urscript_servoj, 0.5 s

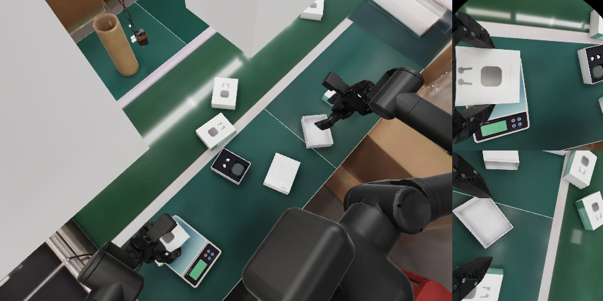R joints 65 -53 -60 -121 -49 60 26, 257 -550 105, 37 8 -93, 21 -98 0, 108. L joints -95 58 -119 -125 44 42 -29, 342 147 77, -2 -35 -94, -100 3 1, 98. Camera 166 59 1075, 24 -25 -94, -72 -69 0
servoj([1.1374, -0.9296, -1.0405, -2.1180, -0.8603, 1.0415, 0.4569]) # right
rq_move(0) # right
servoj([-1.6657, 1.0125, -2.0685, -2.1777, 0.7697, 0.7412, -0.4996]) # left
rq_move(24) # left

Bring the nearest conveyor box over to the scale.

servoj([0.9571, -0.8834, -0.9099, -2.4889, -1.0271, 1.2605, 0.1993]) # right
servoj([-1.6840, 0.9406, -2.2085, -2.1144, 0.3689, 0.3989, -0.7720]) # left
rq_move(32) # left
